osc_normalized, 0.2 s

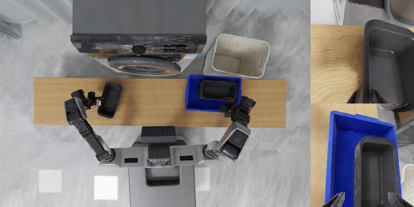R 270 -416 521, 35 11 -93, 94 -10 34, 51. L 337 401 352, 27 -42 -87, -30 -89 34, 8. Camera 298 -15 1600, -1 2 -100, -4 -100 -2

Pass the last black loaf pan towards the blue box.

[0.000, 0.000, 0.000, 0.000, 0.000, 0.000, -0.18, 0.006, 0.003, 0.057, -0.001, -0.007, -0.004, 1.00]
